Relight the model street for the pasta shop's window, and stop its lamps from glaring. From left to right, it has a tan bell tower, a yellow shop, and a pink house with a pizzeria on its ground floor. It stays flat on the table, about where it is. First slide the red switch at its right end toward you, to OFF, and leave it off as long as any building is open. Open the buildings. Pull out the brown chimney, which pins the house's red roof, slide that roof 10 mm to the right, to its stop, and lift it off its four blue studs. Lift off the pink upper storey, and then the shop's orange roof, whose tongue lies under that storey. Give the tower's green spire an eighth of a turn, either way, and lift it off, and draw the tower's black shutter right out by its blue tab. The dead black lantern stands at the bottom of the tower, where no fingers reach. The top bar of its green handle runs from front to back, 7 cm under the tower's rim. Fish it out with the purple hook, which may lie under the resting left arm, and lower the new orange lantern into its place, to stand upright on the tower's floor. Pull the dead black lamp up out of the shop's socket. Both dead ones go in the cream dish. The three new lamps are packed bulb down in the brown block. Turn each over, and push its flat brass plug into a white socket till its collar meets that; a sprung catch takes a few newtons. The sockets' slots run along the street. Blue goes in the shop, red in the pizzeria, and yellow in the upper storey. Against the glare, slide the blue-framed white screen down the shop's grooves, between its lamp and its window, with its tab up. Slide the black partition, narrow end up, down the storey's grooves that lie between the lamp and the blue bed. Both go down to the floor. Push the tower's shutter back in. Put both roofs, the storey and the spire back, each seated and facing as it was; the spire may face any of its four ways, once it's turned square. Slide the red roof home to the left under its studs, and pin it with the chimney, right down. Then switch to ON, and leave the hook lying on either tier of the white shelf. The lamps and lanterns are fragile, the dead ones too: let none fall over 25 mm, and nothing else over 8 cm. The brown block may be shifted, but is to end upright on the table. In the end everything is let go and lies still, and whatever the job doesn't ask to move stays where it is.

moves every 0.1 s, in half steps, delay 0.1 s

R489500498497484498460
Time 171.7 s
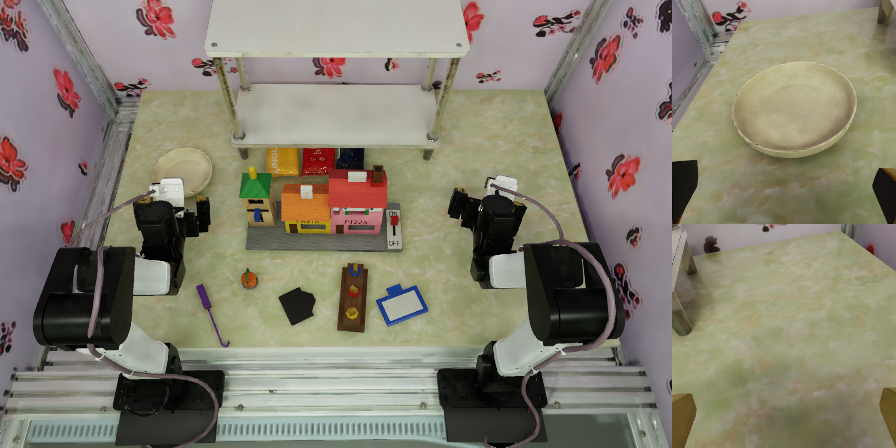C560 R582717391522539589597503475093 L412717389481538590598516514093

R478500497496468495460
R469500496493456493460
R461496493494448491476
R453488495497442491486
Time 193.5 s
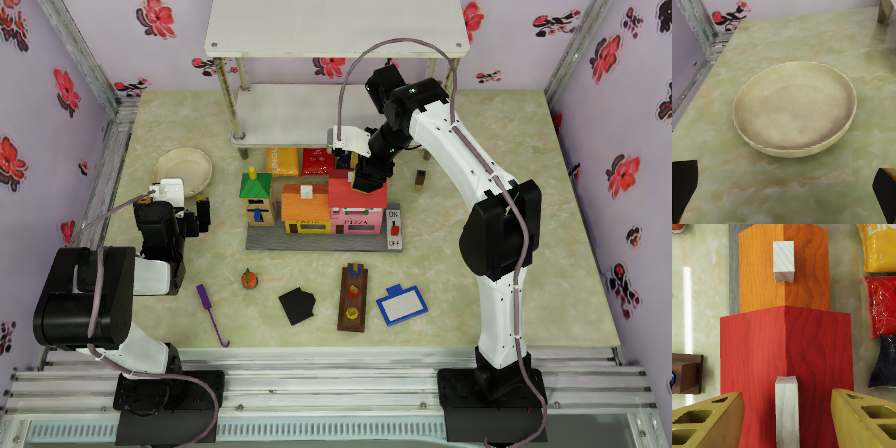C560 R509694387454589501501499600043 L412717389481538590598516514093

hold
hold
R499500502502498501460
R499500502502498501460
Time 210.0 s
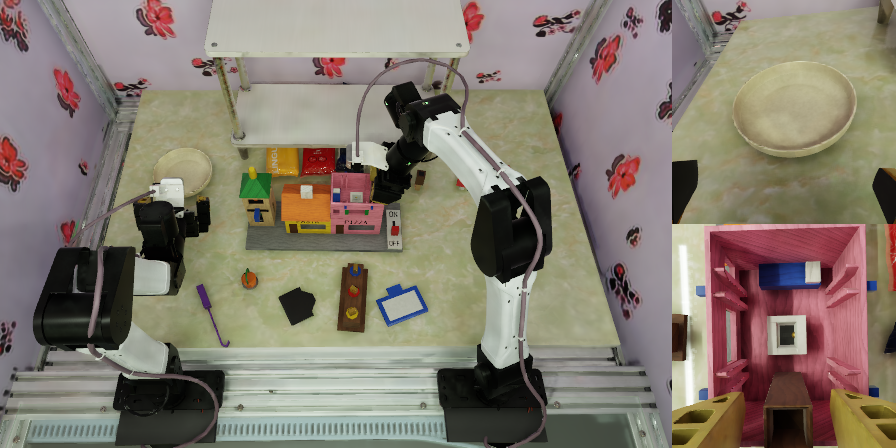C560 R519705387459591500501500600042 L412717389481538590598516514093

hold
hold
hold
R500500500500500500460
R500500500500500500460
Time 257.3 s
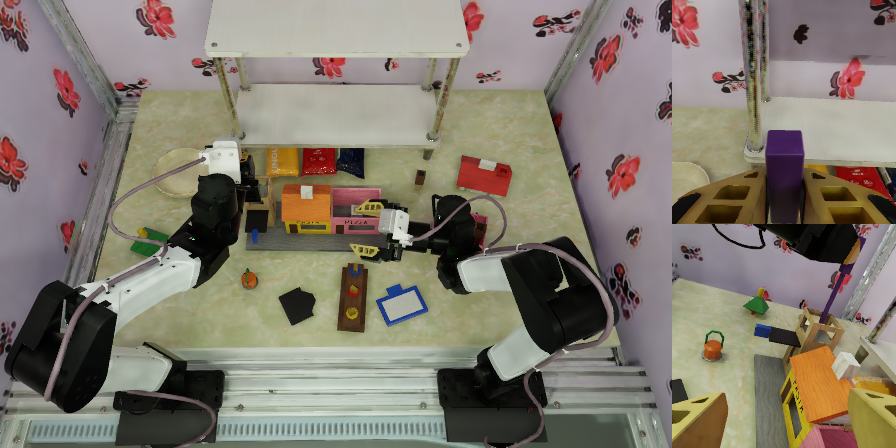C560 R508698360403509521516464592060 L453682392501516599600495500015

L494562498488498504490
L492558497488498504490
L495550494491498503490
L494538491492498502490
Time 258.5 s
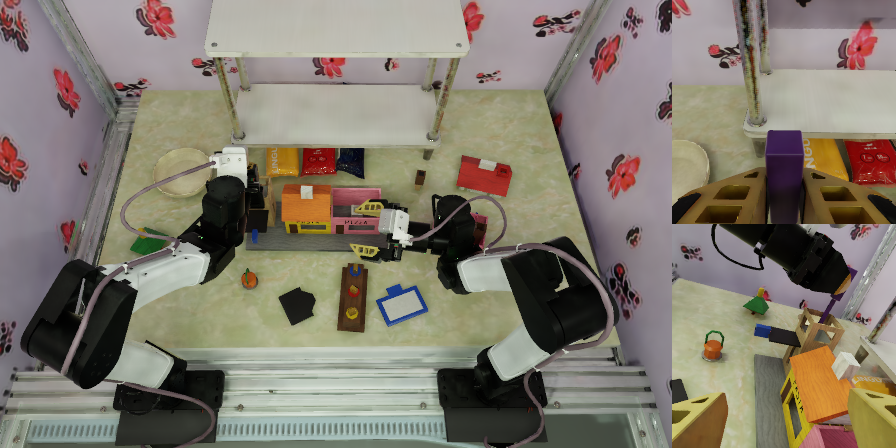C560 R508698360403509521516464592060 L453692394500525597600500500015

L499536497492500502490
L501538498492500502490
L501536498492500502490
L499530497
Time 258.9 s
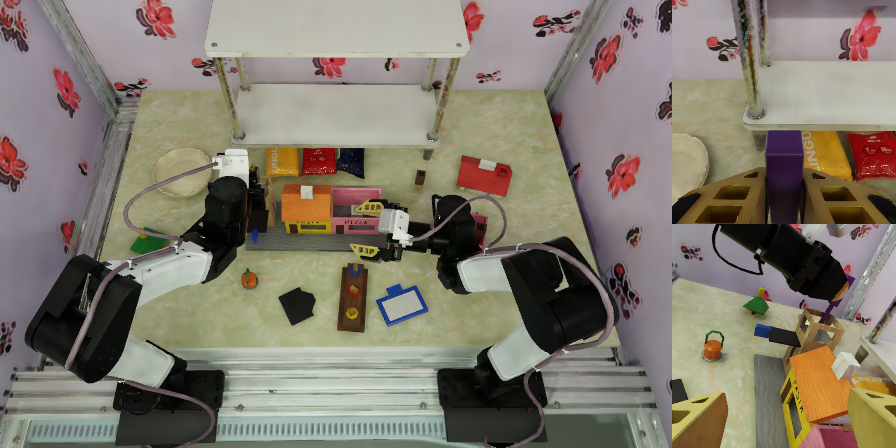C560 R508698360403509521516464592060 L453695394500527596600501500015

L499522497
L498520496
L498520496
L498518496
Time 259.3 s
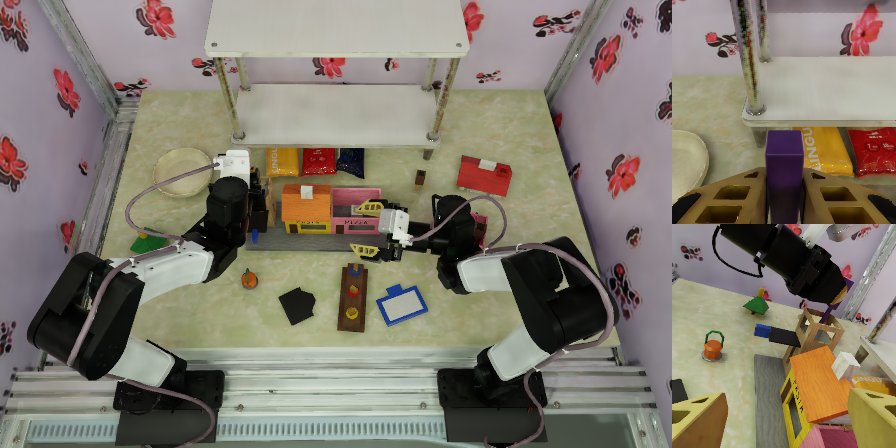C560 R508698360403509521516464592060 L453696394500528596600501500015

L498516496
L498512496
L498510496
L498508496
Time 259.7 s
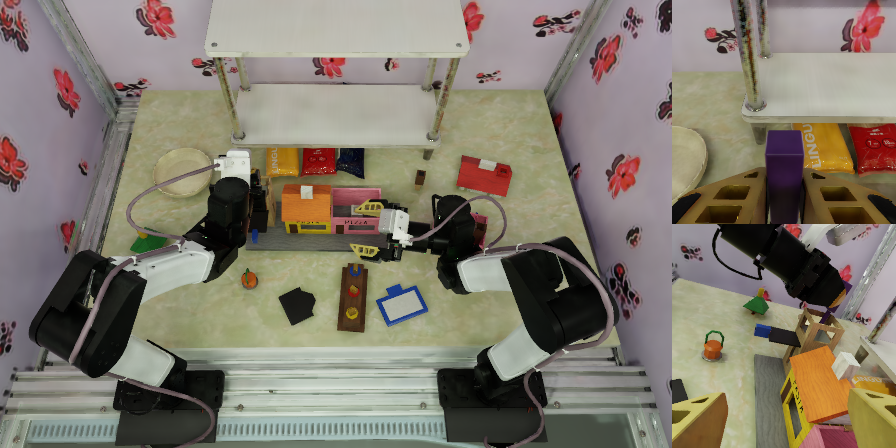C560 R508698360403509521516464592060 L453697394499529596600501500015

L499504497
hold
hold
hold
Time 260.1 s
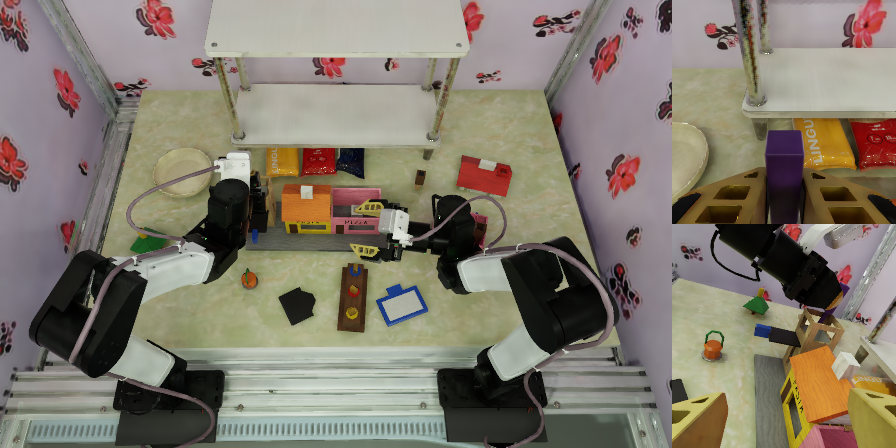C560 R508698360403509521516464592060 L453698394499530595600501500015

L506500499
L511502498502502501490
L518502498500504500490
L520500499
L521498497
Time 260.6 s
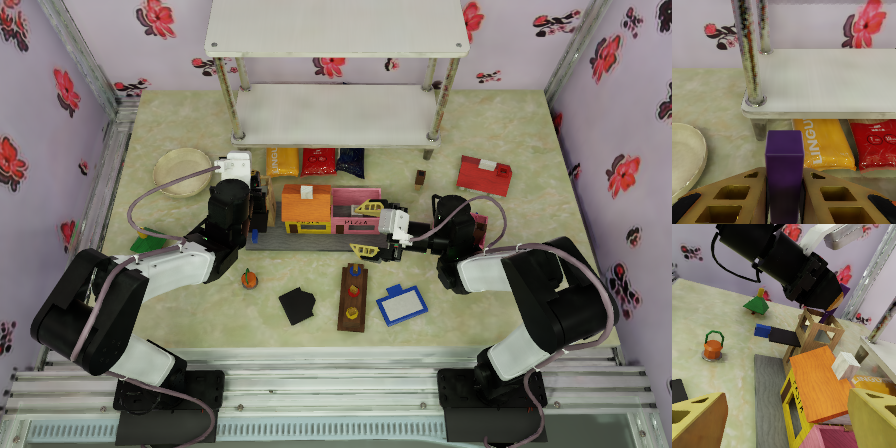C560 R508698360403509521516464592060 L453699394499529596600501500015

L526496498500506500490
L527496499500506500490
L524496500500506500490
L520496499
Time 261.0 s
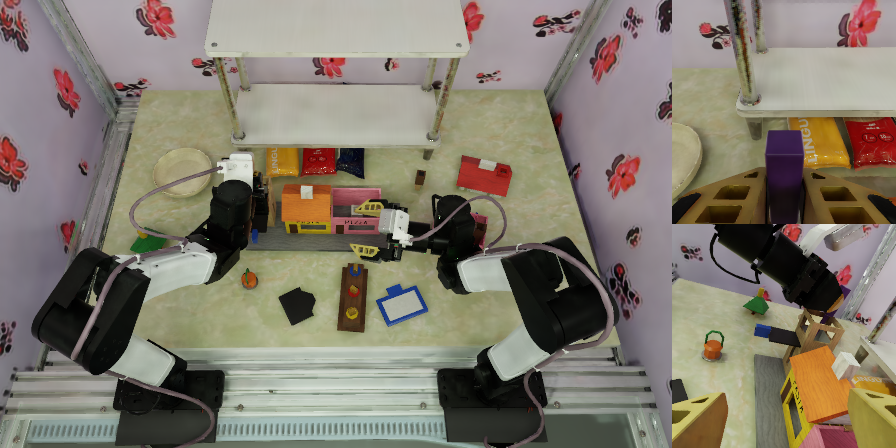C560 R508698360403509521516464592060 L455699394501529596600501499015

L517496500
L516496501
L516496501
L516496501
L514496500
L511496502
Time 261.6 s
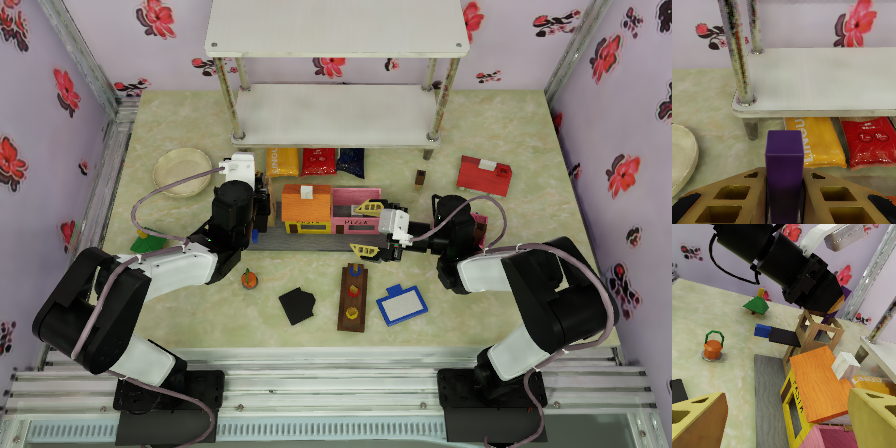C560 R508698360403509521516464592060 L456699393502529596600501498015

L505496503
L501496503
hold
hold
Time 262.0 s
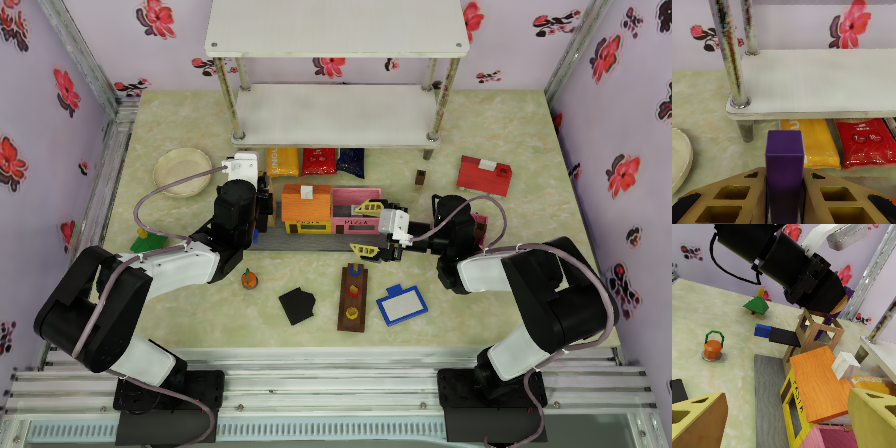C560 R508698360403509521516464592060 L457698394503529596600500497015

hold
L494488498503498499490
L489476498507498497490
L489464495511498495490
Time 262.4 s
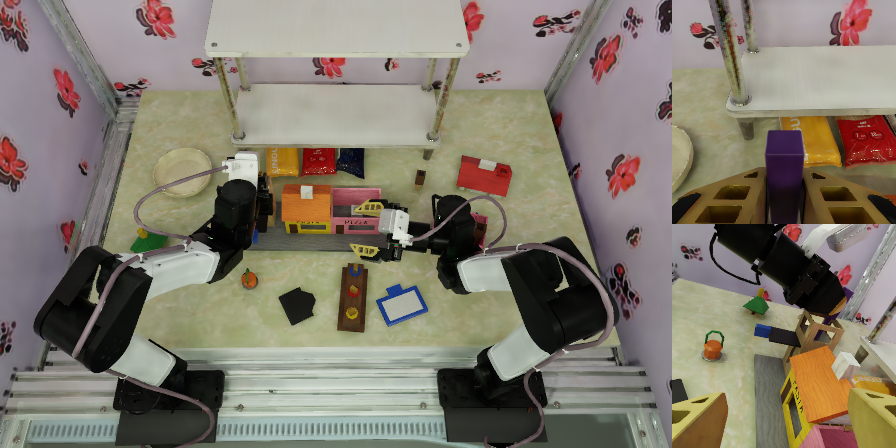C560 R508698360403509521516464592060 L457699394503530595600501497015

L488454492513498495490
L486440488516498491490
L484432484518498491490
L482430480518498491490
L479432478518498491490
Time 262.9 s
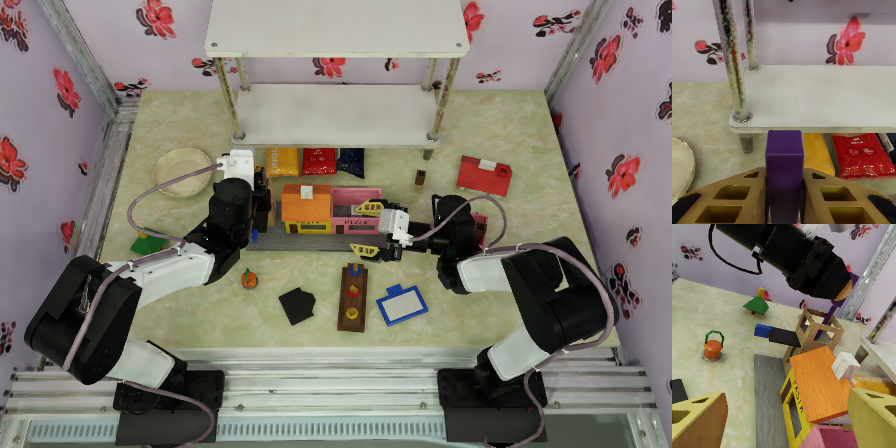C560 R508698360403509521516464592060 L457692393503524597600498497015

L479432474518498491490
L480432469520500489490
L479434467520500489490
L479438464520500489490
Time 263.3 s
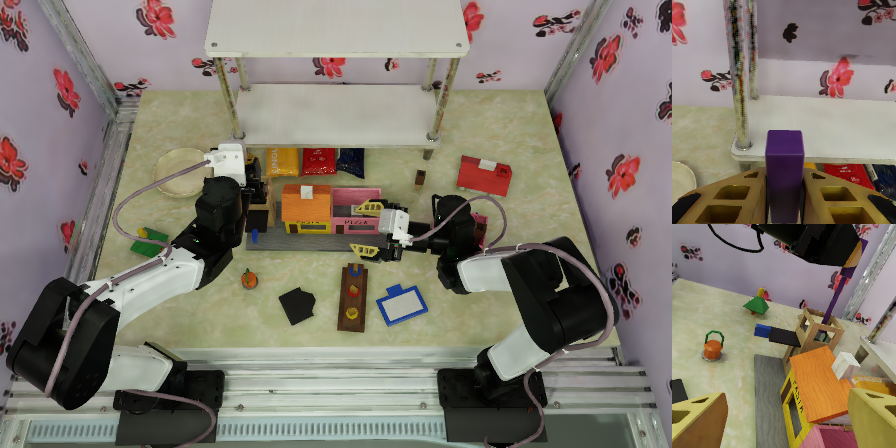C560 R508698360403509521516464592060 L455680391505514599600492496015

L478442465518498491490
L476444467518498491490
L478442468518498491490
L480442469518498491490
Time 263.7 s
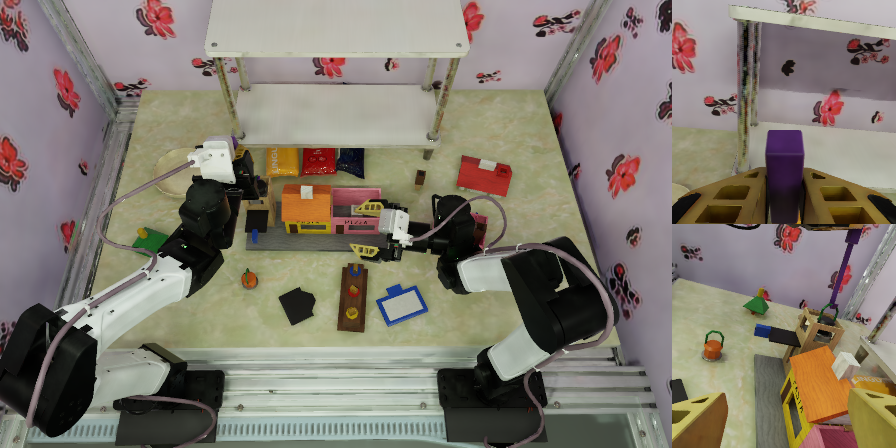C560 R508698360403509521516464592060 L453669387505504600599487495015

L480442472518498491490
L482444473518498491490
L485458480513498492490
L487470484511498495490
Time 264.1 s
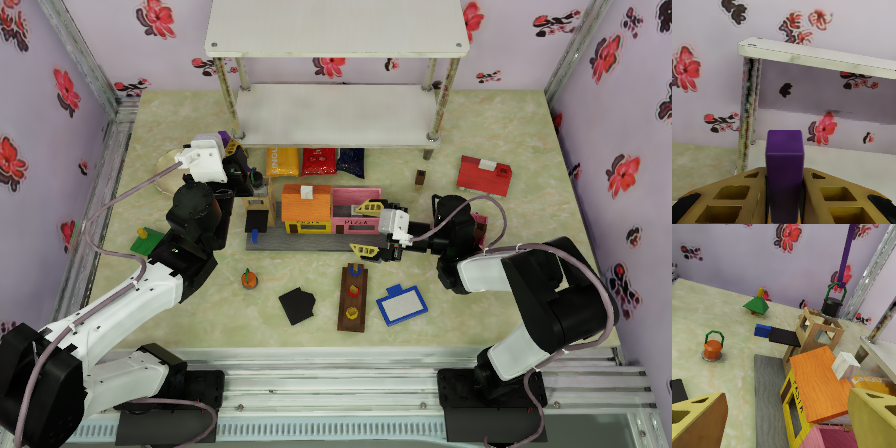C560 R508698360403509521516464592060 L452662384505497600599484494015

L489478488508498496490
L490482490507498497490
L490482490507498497490
L490482490507498497490
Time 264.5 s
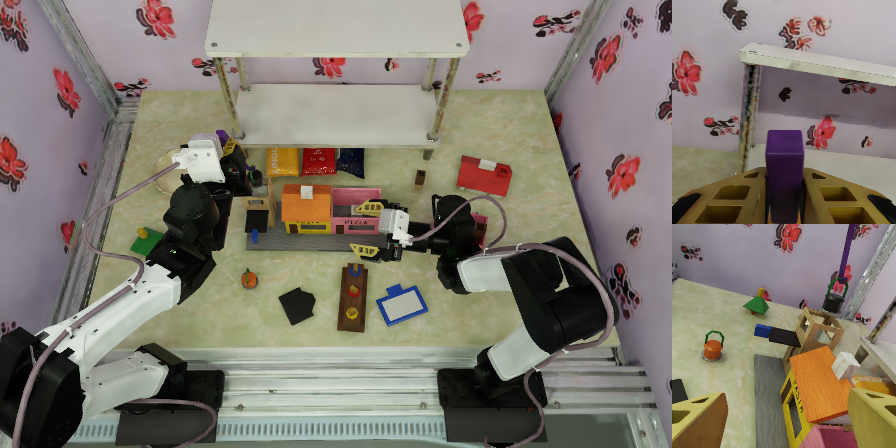C560 R508698360403509521516464592060 L452661384505496600598483494015

L490484490507498497490
L492490494
L495498497
L497504501
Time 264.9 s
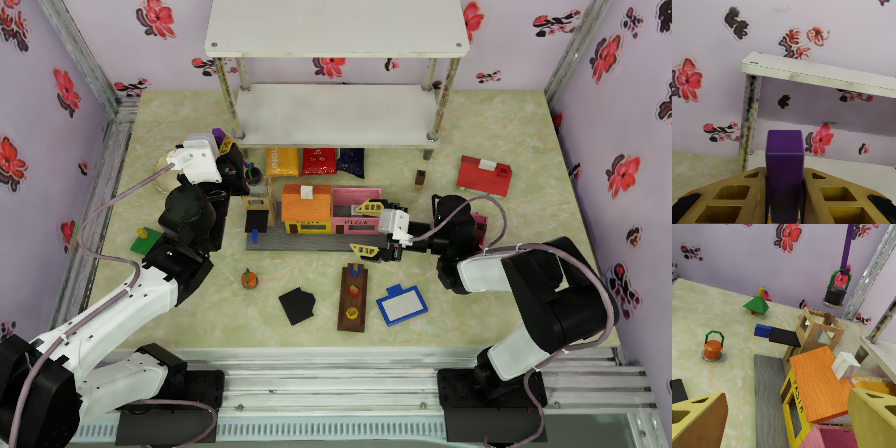C560 R508698360403509521516464592060 L451658383505493600598482494015

L498504499
L498504499
hold
hold
hold
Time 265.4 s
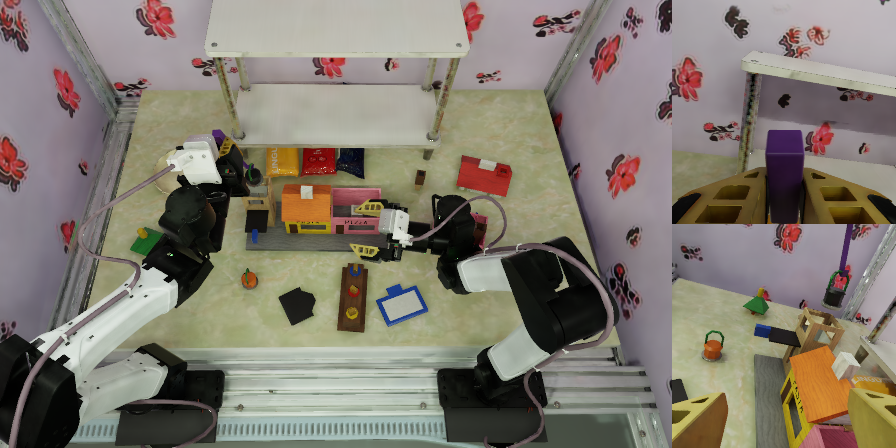C560 R508698360403509521516464592060 L451659382505493600598482494015

hold
hold
hold
hold
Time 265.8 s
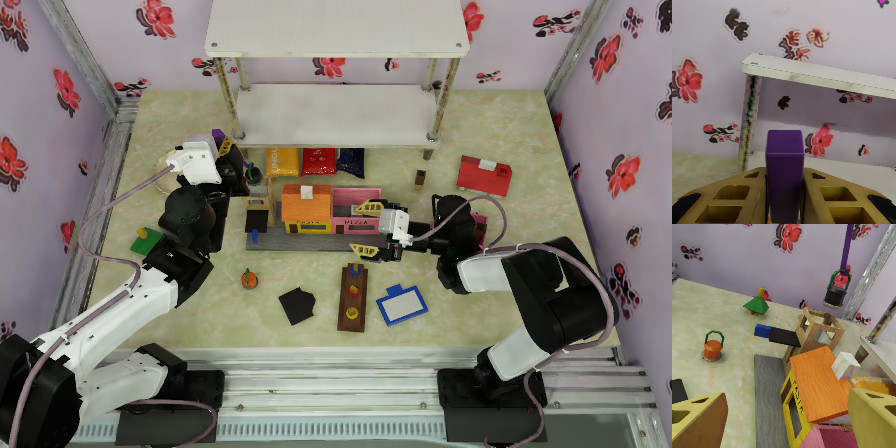C560 R508698360403509521516464592060 L451659382505492600598482494015

L484500528496498502490
L470496555495496504490
L473496554495496504490
L479488563495502504490
L481482567495504504490
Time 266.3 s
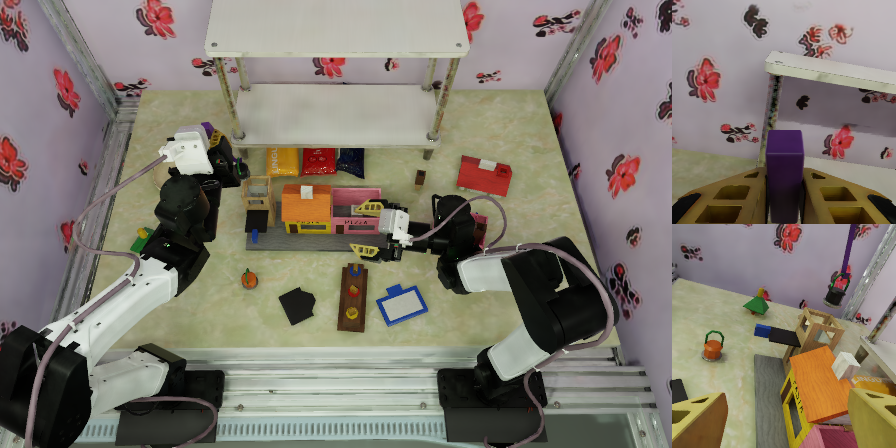C560 R508698360403509521516464592060 L445660387499495600599483500015

L474480577494504505490
L469498578490504508490
L467518574487504508490
L478522553487504508490
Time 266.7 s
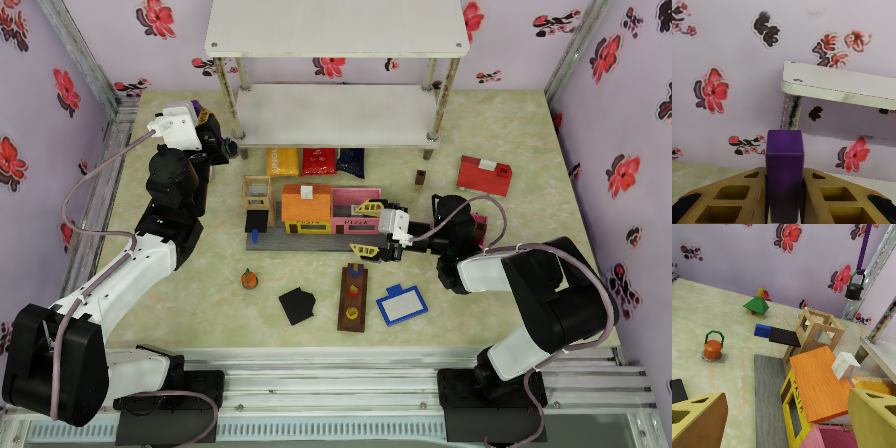C560 R508698360403509521516464592060 L438658398497495600599485502015

L480526547488504507490
L479522541488506507490
L467524545491502506490
L461530543490502508490
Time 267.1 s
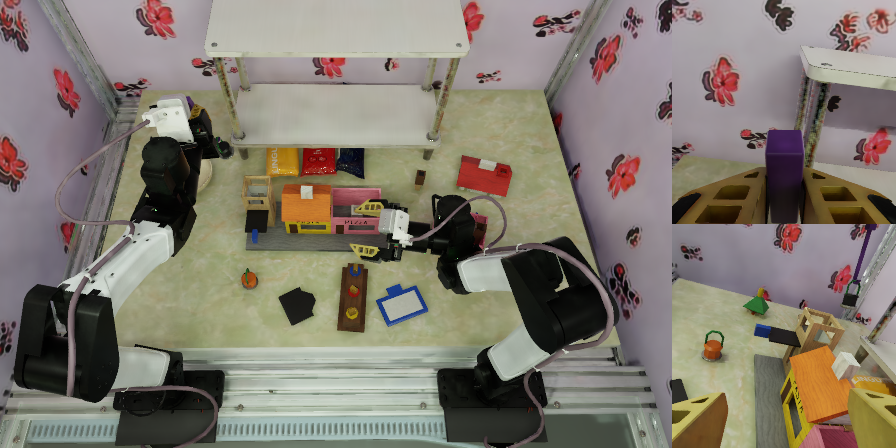C560 R508698360403509521516464592060 L432663404496500600599488504015

L465534541491502506490
L467528541494502505490
L466522542496502507490
L466516542498502506490
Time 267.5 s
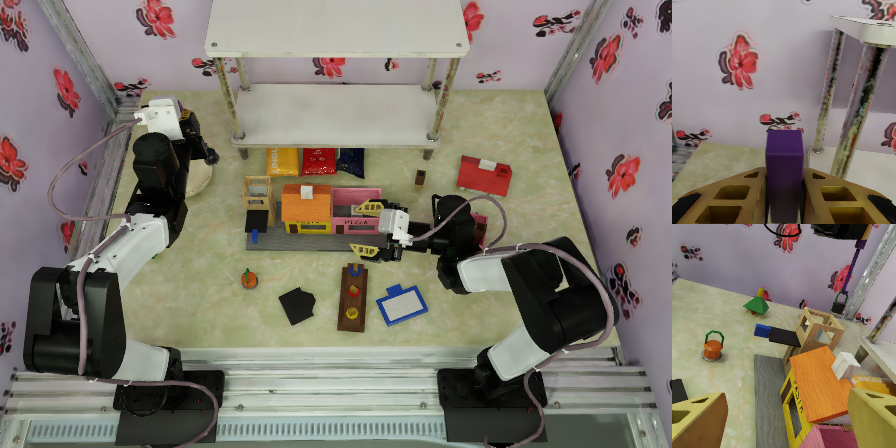C560 R508698360403509521516464592060 L425671408493508599599492508015

L462512545498502506490
L461510543501502506490
L462510545501502506490
L461514543501500506490
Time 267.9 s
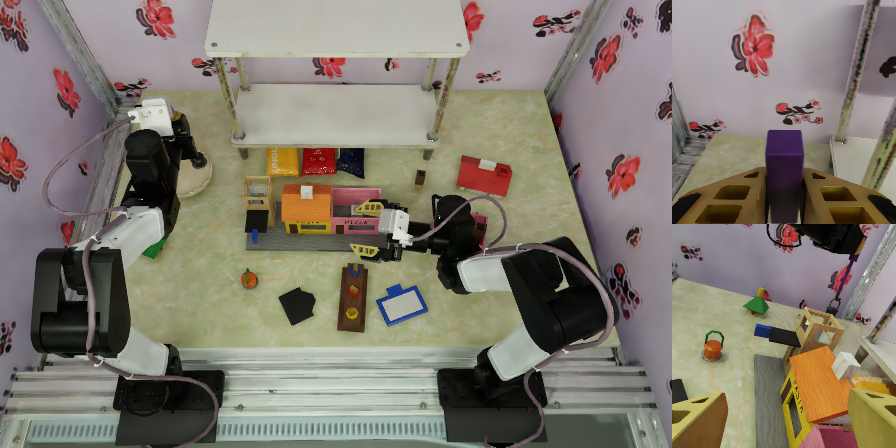C560 R508698360403509521516464592060 L418677413490512599599496510015

L466514542501500506490
L469514539501502506490
L478512533
L484512530503504502490
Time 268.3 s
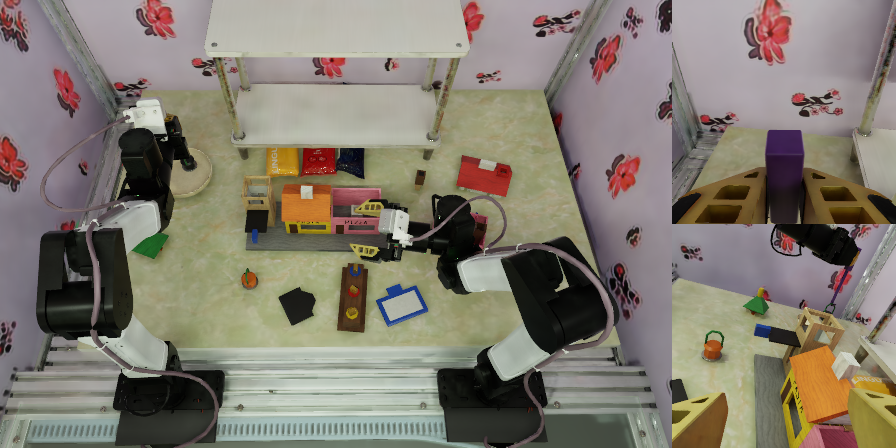C560 R508698360403509521516464592060 L412683416488515598599498513015

L492508526506504502490
L496506524506504502490
L497506519504504501490
L496508517
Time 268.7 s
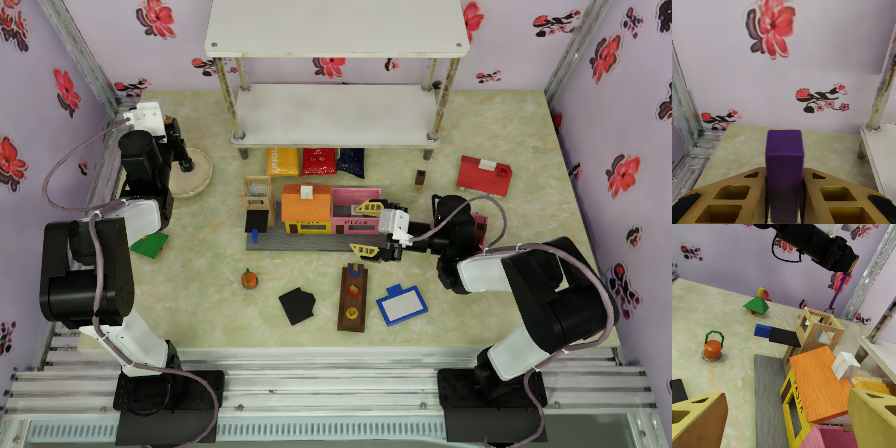C560 R508698360403509521516464592060 L410686418488515598599500512015

L497514515
L498518513
L499524512
L499528509
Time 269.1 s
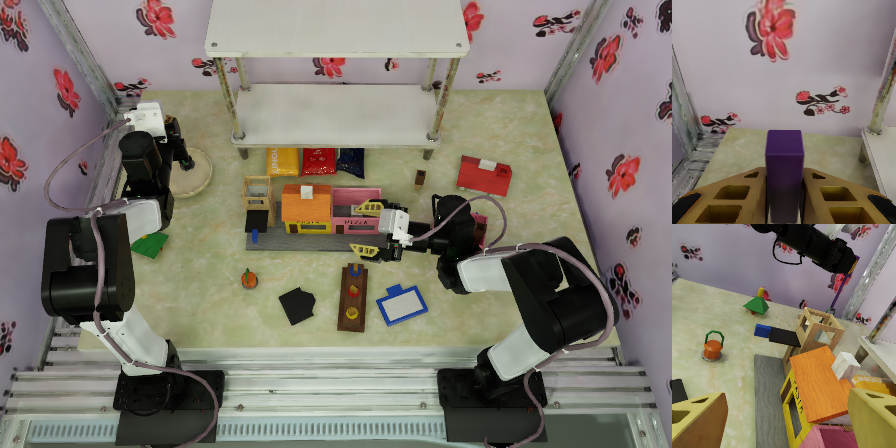C560 R508698360403509521516464592060 L410687419488513598599500512015

L499532509
L498538506
L498534506
L498526506
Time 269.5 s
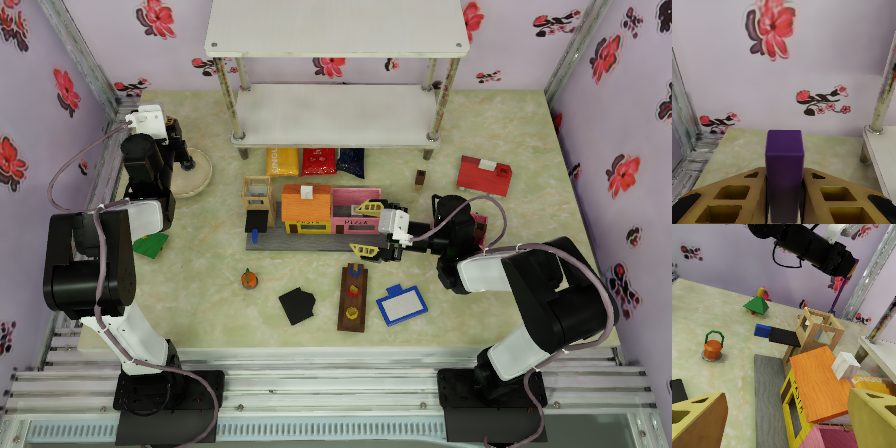C560 R508698360403509521516464592060 L410689419488512599599500512015

L498520506
L498518506
L498520506
L498522506
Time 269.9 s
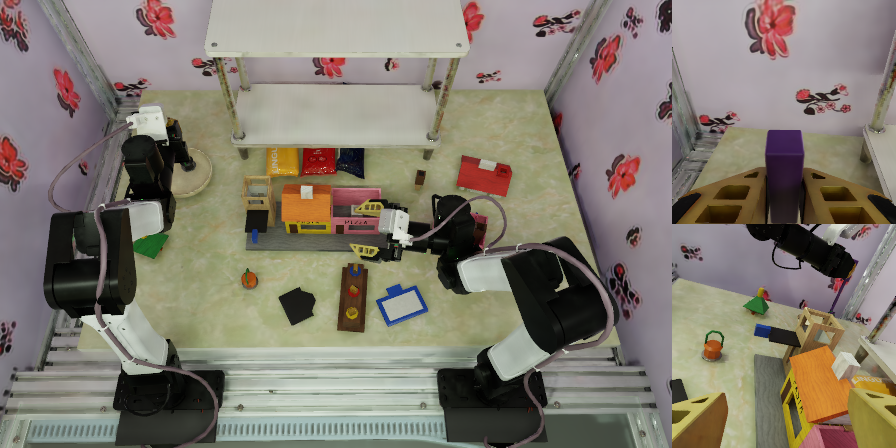C560 R508698360403509521516464592060 L410689419488512599599500512015

L499518504
L501510503
hold
hold
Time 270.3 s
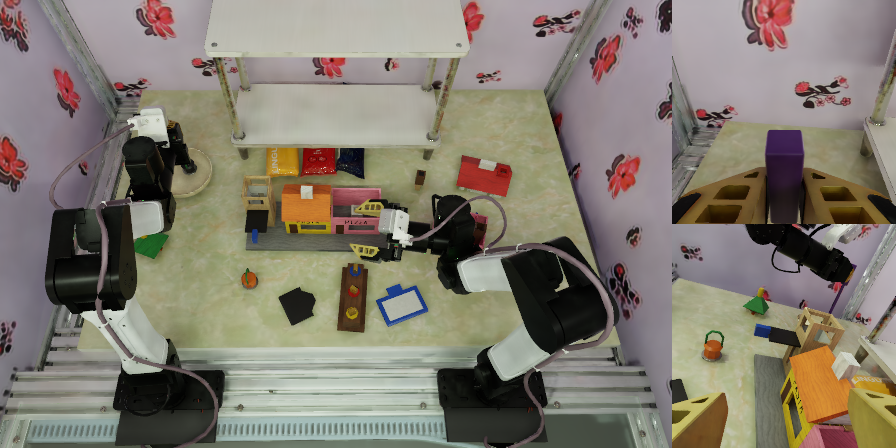C560 R508698360403509521516464592060 L410692420489514598599500511015

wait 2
L499504502
L499512504
L498518506497498501490
L498520506
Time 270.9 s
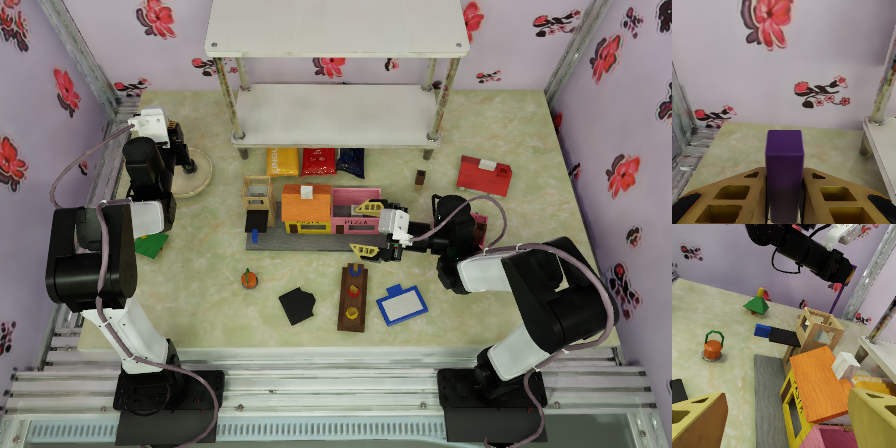C560 R508698360403509521516464592060 L410693420489514598599500511015

L499518504496498499490
L498516506
L498516506496498499490
L498520506
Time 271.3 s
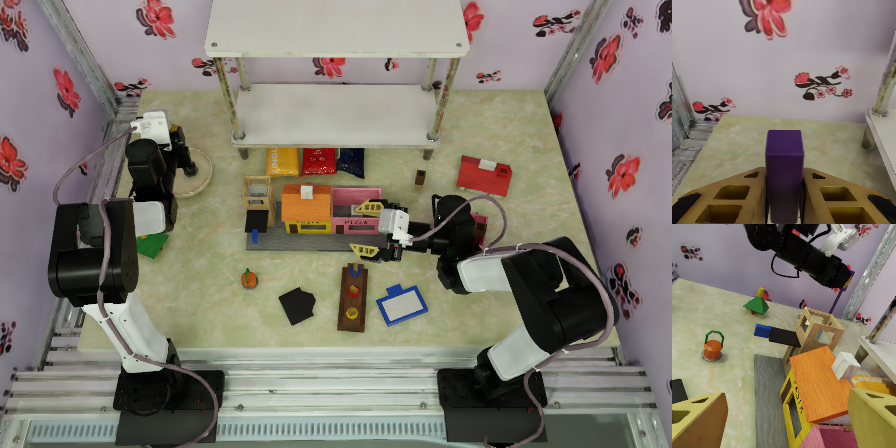C560 R508698360403509521516464592060 L410695421489515598599500511015

L498510506
L499504504
L493498503
L486496503500496500490
